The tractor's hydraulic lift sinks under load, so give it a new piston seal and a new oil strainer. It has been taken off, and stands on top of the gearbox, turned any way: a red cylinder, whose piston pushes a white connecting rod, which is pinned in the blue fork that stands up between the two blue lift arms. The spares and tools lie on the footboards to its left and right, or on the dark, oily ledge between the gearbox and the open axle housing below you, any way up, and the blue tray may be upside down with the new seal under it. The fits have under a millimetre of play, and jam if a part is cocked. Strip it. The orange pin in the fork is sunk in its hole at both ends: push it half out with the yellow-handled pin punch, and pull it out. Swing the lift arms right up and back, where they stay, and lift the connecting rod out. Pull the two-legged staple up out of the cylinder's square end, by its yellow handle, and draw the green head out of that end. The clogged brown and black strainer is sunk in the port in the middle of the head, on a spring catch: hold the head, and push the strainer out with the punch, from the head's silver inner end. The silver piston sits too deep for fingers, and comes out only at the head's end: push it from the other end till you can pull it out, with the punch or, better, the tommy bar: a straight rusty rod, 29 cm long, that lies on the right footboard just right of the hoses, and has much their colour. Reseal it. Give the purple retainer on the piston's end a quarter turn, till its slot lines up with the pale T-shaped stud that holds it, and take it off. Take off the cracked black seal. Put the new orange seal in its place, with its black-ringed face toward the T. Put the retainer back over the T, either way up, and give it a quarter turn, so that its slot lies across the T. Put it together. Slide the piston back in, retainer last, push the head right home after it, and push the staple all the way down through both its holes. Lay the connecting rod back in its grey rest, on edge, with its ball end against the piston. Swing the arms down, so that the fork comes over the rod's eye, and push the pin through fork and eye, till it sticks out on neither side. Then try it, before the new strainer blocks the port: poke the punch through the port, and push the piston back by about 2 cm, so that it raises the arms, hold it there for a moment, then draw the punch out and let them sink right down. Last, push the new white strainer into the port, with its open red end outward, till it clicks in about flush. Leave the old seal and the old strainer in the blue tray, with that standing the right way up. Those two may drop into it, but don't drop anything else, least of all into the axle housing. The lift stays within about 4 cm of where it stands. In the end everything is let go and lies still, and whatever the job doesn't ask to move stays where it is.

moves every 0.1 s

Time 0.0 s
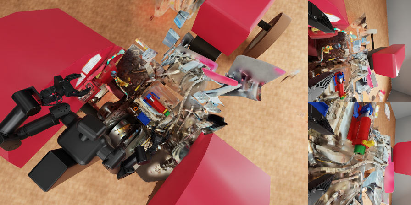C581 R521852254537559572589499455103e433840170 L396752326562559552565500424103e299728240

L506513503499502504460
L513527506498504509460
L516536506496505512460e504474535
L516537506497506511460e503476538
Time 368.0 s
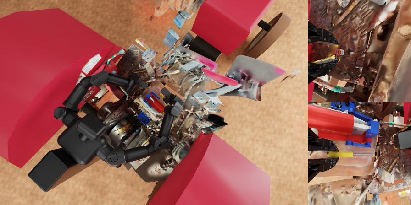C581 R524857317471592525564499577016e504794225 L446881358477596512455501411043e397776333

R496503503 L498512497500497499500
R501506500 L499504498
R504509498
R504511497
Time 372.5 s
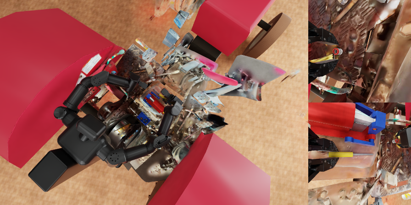C581 R524866318470592525564500577016e501797227 L446883357477597512457501410043e397779333

R500500499500500500519 L497508502
R500500499500500500519 L495516503
R502491497500500500516 L494519504
R505485495500500500506 L494517504500500501500
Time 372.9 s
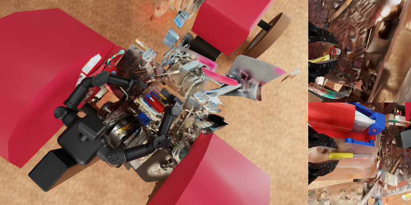C581 R524865317470592524564500577033e502797227 L444888358477597511457500410043e397781333

R507482496 L495514504
R505488498 L497508501
R504489499 L497506501
R503489498 L498506502
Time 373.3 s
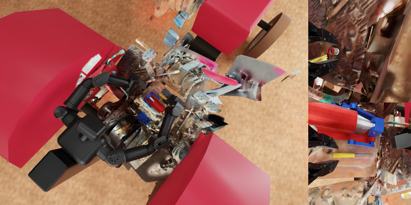C581 R526862316470592524564500577033e503795226 L443891358477597511457500410043e397784332

R503489499 L498507503
R503491499 L498506503
R503491499 L498505502
R503491499 L498504502e498510499
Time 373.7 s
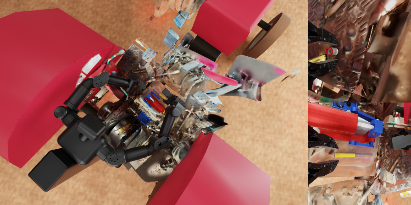C581 R527859315470592524564500577033e503794225 L443893359477597511457500410043e397785332

R503491499 L498504503e497510499
R502492499 L498506498
R502494500 L499504499500500501470
R501496501 L500501500500500501470
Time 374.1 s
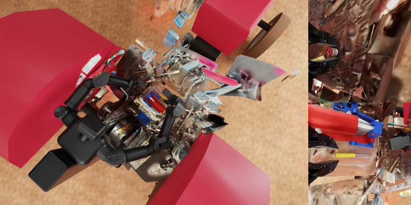C581 R527857315471592524564500577033e504793224 L442895359476596511457500410030e396788332

R501496501 L500500500500501500477
R500497500 L500500501501501500489
R500497501 L500500501501500500489
R500498501 L500501501500500500489
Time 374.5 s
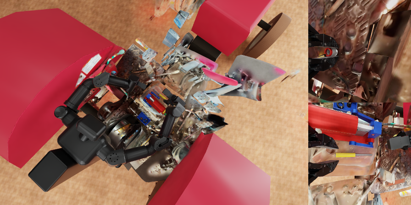C581 R527857315471592525564500577033e504793224 L442895359476596511457500410024e396788332

R501498500
R501498500
R500498500
R500498500
R501498500
R501498500
R501498500
R500498501
R500498501
R501498500
R501498500
R500498501
R500498501
R500498501
R500498501
R500498501
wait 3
L499486500
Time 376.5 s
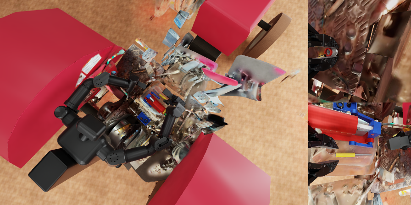C581 R527856315470592525564500577033e504793224 L442895359476596511457500410024e396788332

L499472500
L509472501501508500490
L518480499501515499490
L519492496501518499490
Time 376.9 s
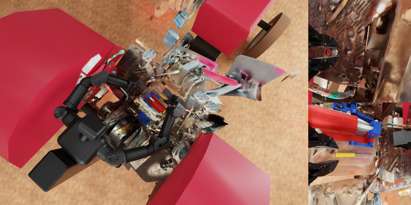C581 R527856315470592525564500577033e504793224 L446887358478597514445500417024e395781334

L517498497500516499490
L510500498500511500490
L504503500501504500490
L501506501
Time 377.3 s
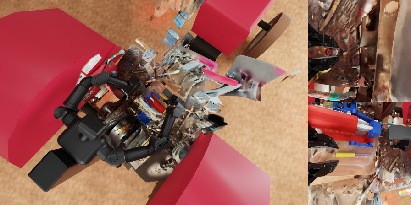C581 R527856315470592525564500577033e504793224 L450887357481597517435500424024e396780333

L500508501
L500508501
L500507501e498512499
L500507501e498513499
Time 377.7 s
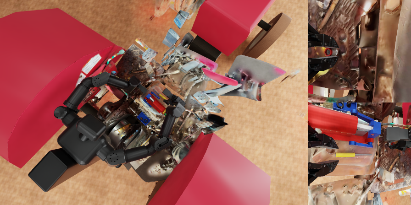C581 R527856315470592525564500577033e504793224 L450890358481597518435501424024e396783333

L499508497
L500504499
hold
hold
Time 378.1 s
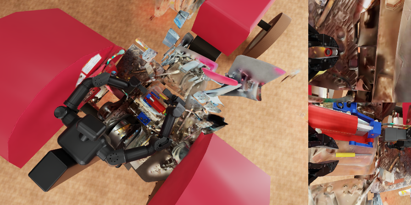C581 R527856315470592525564500577033e504793224 L449892357480597517435500424024e396785333

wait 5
L500502501498499498490
L500503501497497495490
L498506501498497496490
L497507499
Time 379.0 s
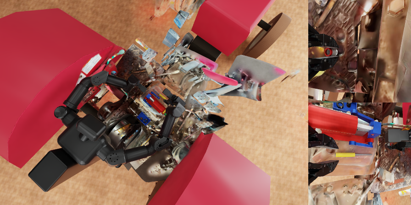C581 R527856315470592525564500577033e504793224 L450893358485598514437502422024e393786335

L498508497
L499508499
L499508499
L500500500
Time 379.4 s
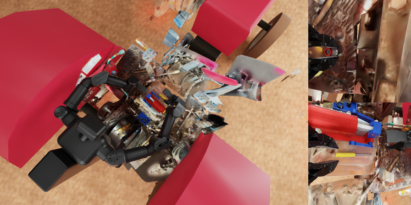C581 R527856315470592525564500577033e504793224 L450894358485598514438502422024e393787334

L500500500
hold
hold
hold
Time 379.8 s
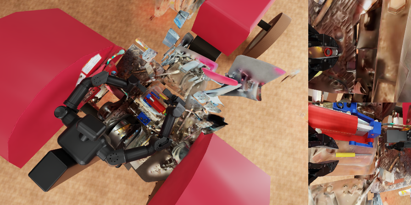C581 R527856315470592525564500577033e504793225 L450894358485598514437501422024e393787334

R498490510502493496509 L499501500500500500519
R496480521504487492509 L499501500500500500519
R491480525505484491507 L501489499500499500516
R489485522505484491500 L502478497500499500507
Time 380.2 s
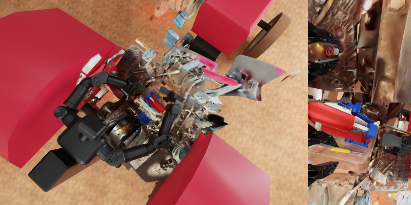C581 R525849322475593526549489587041e503790229 L450892357484598514438501422040e393785334

R488490518504484490500 L506471497
R486492518504484490500 L506470497
R485494515504486492500 L502467499499498500500
R486496512503488493500 L499463502498495500500
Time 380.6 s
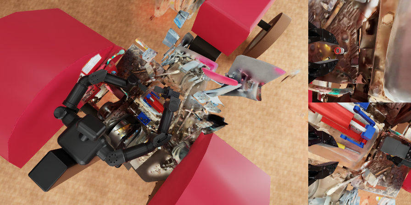C581 R521846329481594527528478593042e502788231 L451881356483598512439500420042e393778336

R488498510503490493500 L499463505498494500500
R487498510503489493500 L497463506498494500500
R486499509503488493500 L495463507499493500500
R487499509503489494500 L494464508499493499500
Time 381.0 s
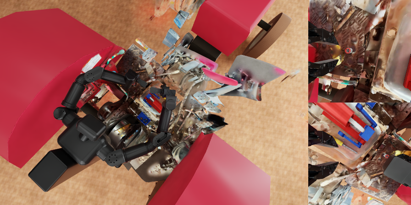C581 R516845332486594530511472595042e502788232 L449867358482598508447497415042e391769338

R486500509502489494500 L493464508499493499500
R486501509502489493500 L491463510499492499500
R485501510503490494500 L492465510499493499500
R485501509503489494500 L491465510499493499500
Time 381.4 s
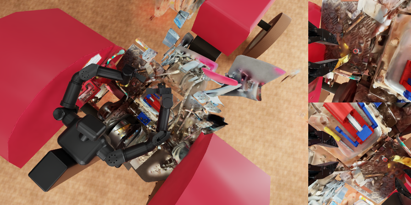C581 R511844336490594532495468594042e502788233 L445853361482598504456495410042e386761339

R485502508503489493500 L490465510499492498500
R485502508503489493500 L490466511499492498500
R484503507503489494500 L489466511499492498500e489475499
R484503507503489494500 L489465511500491498500e488473498
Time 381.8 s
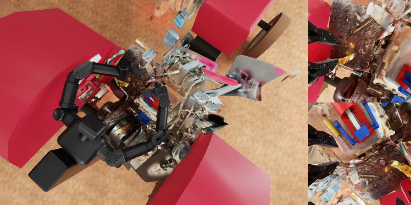C581 R506845339493593535477464591042e501788234 L440841364483599499466494406042e382754340

R484503507503489493500 L489464515501491498500
R481504508503487492500 L494479508501495498500
R477505510504485491500 L497493504
R475506510504484491500
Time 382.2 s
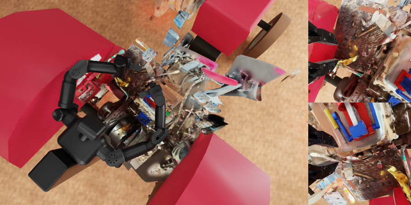C581 R499846342497592540457463582042e501787235 L438834367485599500472496404042e379749340

R475507509504484491500
R475508509504484490500 Le502494497
R474509508504483490500 Le502494497
R473510508504483491500 L500498503
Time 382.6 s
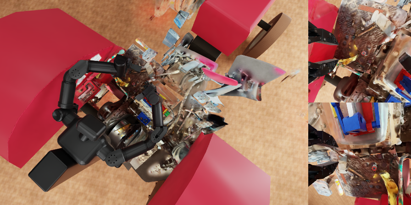C581 R490849346500589546434466567042e500788237 L438834367485599499472495404042e379748339

R474510508504484491500
R473512507504484491500e495508505
R472513507504484491500e495508505
R469515506504484492500
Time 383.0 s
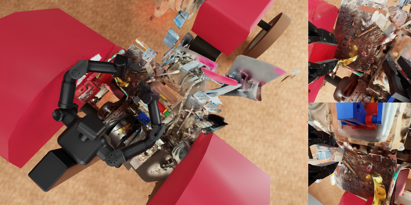C581 R480852350501586552417472548042e498789239 L438834367485599500472495404042e379747339

R469516505504484491500
R469519504504483491500
R468521504504483491500
R468524503504484491500
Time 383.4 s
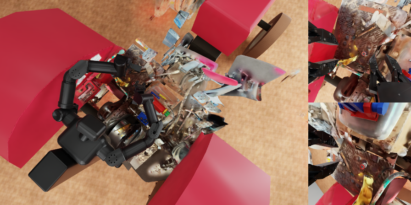C581 R471858352500582557406481528042e496791241 L438834367485599500472496404042e380747339

R466526502504484491500 Le502495497
R467527501503485492500 Le502495497
R469527500503486493500 L500498502
R475522500502489494500
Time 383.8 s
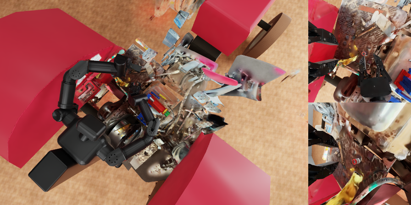C581 R459868354498578562400493505042e493794243 L438833367485599500472495404042e380746338

R480520498501492496500
R483517499501494497500
R485517498501495498500
R486514498501496498500
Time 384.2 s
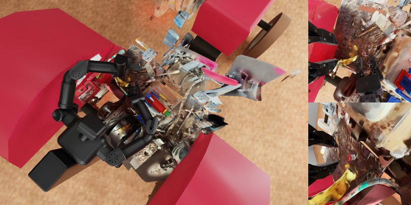C581 R454873354496577564400497498042e491797244 L438833367485599500472495404042e380746338

R489512498500497498500
R491509499500497499500
R493508499
R495508499500498499500
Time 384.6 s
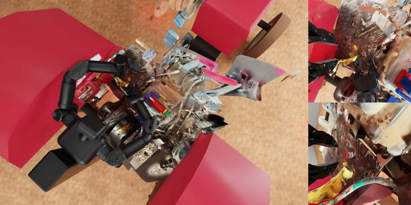C581 R451876354495577564400499494042e490798245 L438833367485599500472495404042e380746338

R494508499
R494507499500498499500
R494507499501498499500
R495505499
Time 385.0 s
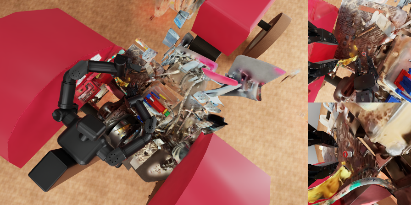C581 R450878354495576565400500492042e490799245 L438833367485599500472496404042e380746338

R495504498
R497502499
R497502499
R498501499
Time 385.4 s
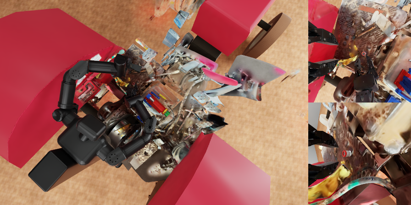C581 R450878354495576565400500492042e490799245 L438833367485599500472496404042e380746338

R498501500
hold
hold
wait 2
R502508505
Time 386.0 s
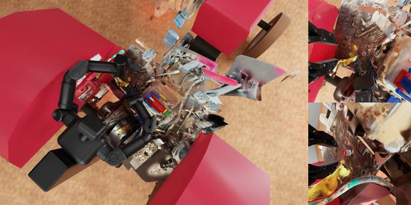C581 R449879354495576565400500492042e489799246 L438833367485599500472496404042e380746338

R504515509
R503513506
R501510506
R500509508
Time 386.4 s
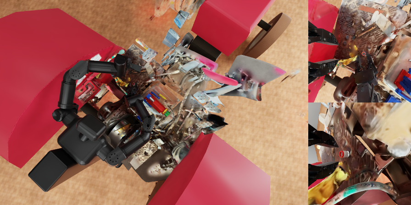C581 R450883357495576565400500492042e487801248 L438833367485599500472496404042e380746338

R499509507
R500506503
R500504503
R500504504
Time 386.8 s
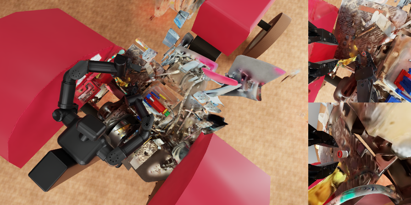C581 R450886359495576565400500492042e484801249 L438833367485599500472496404042e380746338

R500505504
R500505503
R500505503
R500504504
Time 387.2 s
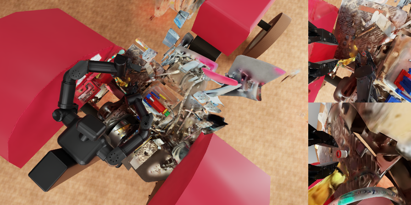C581 R449888361495576565400500492042e483802251 L438833367485599500472496404042e380746338

R500503502
R500501501500500500470
R500501500500500500470
R501500500500500500478
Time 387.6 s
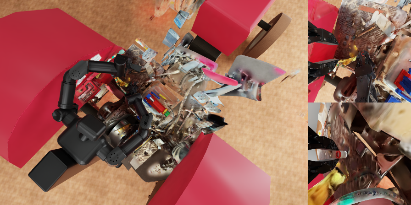C581 R449888361495576565400500492023e482802251 L438833367485599500472496404042e380746338

R501501500500500500490
R501501500500500500490
R501500499499500500490
hold
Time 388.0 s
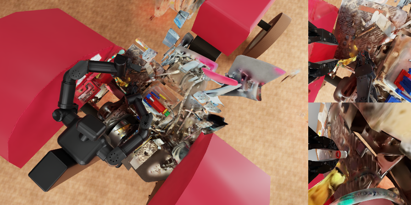C581 R449888361494576565400500491023e482802251 L438833367485599500472496404042e380746338

hold
hold
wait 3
R500487500
R500473500
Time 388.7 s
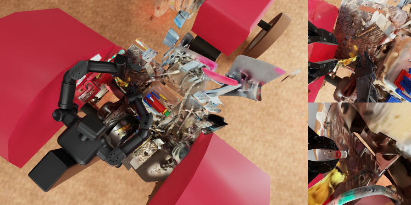C581 R449886360494577563400500491023e483801251 L438833367485599500472496404042e380746338

R506466500500507504490
R511469496498513508490
R514473492497515510490
R514473491497515511490
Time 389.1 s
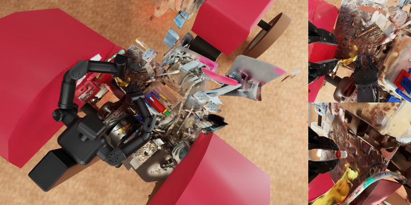C581 R453875357496580560401488509023e488798248 L438833367485599500472496404042e380746338

R515474489497515511490
R515473488498515511490
R516472487498515512490
R518472485498516512490
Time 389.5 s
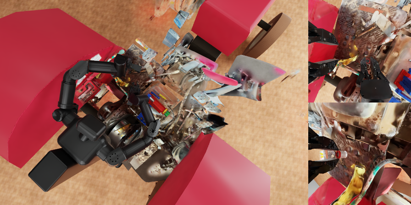C581 R459864351495582557409473531023e493799240 L438833367485599500472496404042e380746338

R521472484498516511490
R520472482498515511490
R522471481498515512490
R524471480498515512490
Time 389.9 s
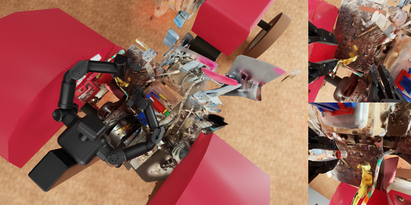C581 R467853343493584554424460551023e499799231 L438833367485599500472496404042e380746338

R527472478498515512490
R527472476499515512490
R529473474499515512490e510503466
R529475472498515512490e508503467
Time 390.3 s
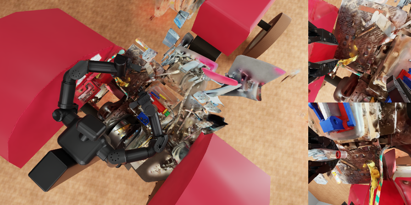C581 R477843333489584553444450566023e504798218 L438833367485599500472496404042e380746338

R528478474498513511490
R526481476499511510490
R523484480499510508490
R523486479499510508490
